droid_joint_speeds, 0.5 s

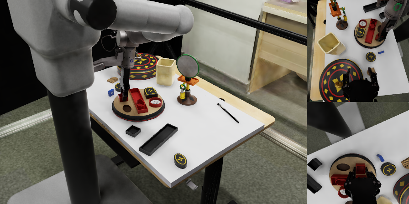R joints 72 0 -117 -79 1 12 61, 259 69 43, -13 1 -99, 38 92 -4, 36. L joints -47 59 69 -81 -16 3 -64, 401 235 109, -4 -53 -85, -100 7 0, 70. Camera -359 -932 783, 51 66 -55, 79 -61 0

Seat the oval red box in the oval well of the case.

[0.00, 0.00, 0.00, -0.01, 0.00, 0.01, 0.00, 0.28, 0.00, 0.00, 0.00, 0.00, 0.00, 0.00, 0.00, 0.00]
